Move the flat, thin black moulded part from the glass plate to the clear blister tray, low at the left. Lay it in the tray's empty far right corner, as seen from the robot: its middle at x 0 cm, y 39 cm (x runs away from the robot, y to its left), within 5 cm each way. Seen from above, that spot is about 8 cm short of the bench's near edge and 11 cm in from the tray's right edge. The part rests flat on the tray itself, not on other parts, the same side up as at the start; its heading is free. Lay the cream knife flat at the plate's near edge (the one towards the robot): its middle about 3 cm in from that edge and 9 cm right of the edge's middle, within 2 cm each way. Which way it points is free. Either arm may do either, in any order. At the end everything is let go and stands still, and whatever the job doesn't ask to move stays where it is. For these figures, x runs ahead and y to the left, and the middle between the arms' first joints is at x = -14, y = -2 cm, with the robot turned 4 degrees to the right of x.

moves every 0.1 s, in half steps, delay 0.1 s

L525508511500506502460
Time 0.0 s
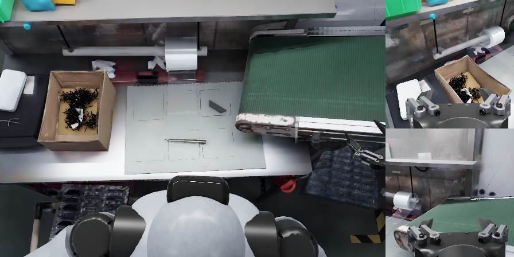C569 R616700330464528589592498538090e610710187 L368703336543559569586498449090e379690212

L550516521498512502460
L572522527498516504466e495472506
L572524527498516504485e498462504
L570528521496516504495
L547518515496510502500
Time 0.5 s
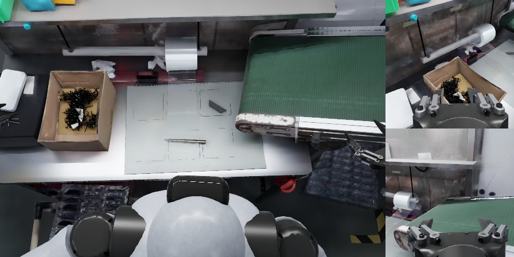C569 R616700330464528589592498538090e610710187 L381706342548561564580499441047e378686214

L549518517498512502500
L556520522498514504500e490480517
L572524525498516504500e487480525
L549518515498510504500
L551518515498512502500
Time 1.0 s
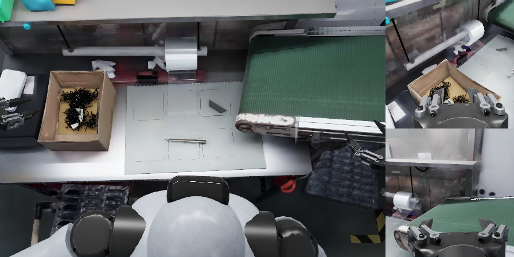C569 R616700330464528589592498538090e610710187 L394711347552563557574500433046e376683218

L558522522498514502500
L572526525496516504500
L549518515498510502500
L549518513498510502500
L557522518498512504500
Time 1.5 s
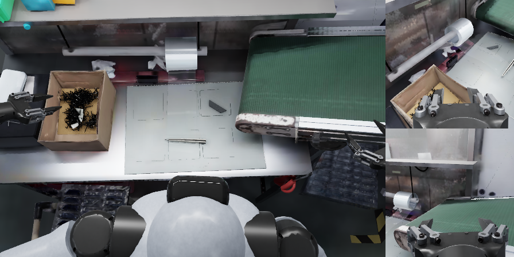C569 R616700330464528589592498538090e610710187 L407715352556565551567501426046e373683225

L572528521498516504500
L549520513498512502500
L547522511496512502500
L557524518498512504500
L570528521498514504500
